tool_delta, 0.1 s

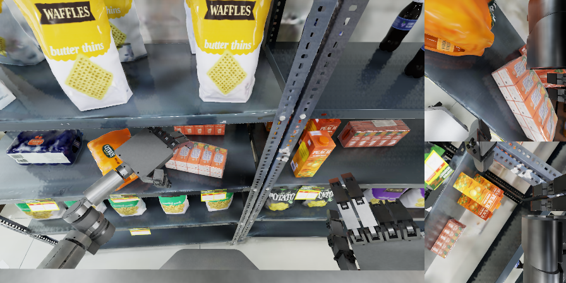R 355 518 224, 10 33 94, -24 92 -30, 96, tips -104 -26 157, -160 -127 151, -139 -150 153, -51 -80 43, -35 -101 41. L -149 606 399, 0 98 20, 0 -20 98, 133, tips -107 20 158, -178 162 136, -156 186 138, -47 83 41, -29 104 40. Base. Head 0 50. Camera 706, 1 76 65, 100 -1 0

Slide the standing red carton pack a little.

R500500500500500500498t500501500i500500500l500500499 L497504503501500499498t500499500i500500500r500500500l500500500 B500500500 E500500
